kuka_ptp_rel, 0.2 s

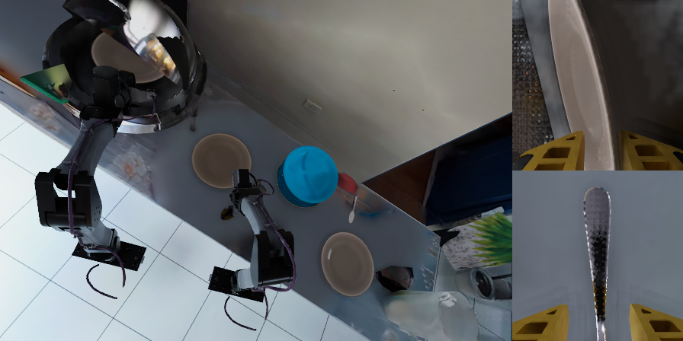R joints 21 96 52 -36 15 56, 302 -160 22, 25 -18 -95, -60 -80 0, 36. L joints 14 98 77 -5 5 95, 510 345 247, 90 13 -42, -42 -3 -91, 19. Camera -4 0 988, 42 -17 -89, 23 -93 28

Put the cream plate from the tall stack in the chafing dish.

R: PTP_REL {A1 0.00, A2 0.40, A3 -0.55, A4 1.24, A5 -0.02, A6 -0.26}
L: PTP_REL {A1 -0.06, A2 0.84, A3 3.89, A4 -6.73, A5 -0.64, A6 -0.83}
L: GRIP(18.2)
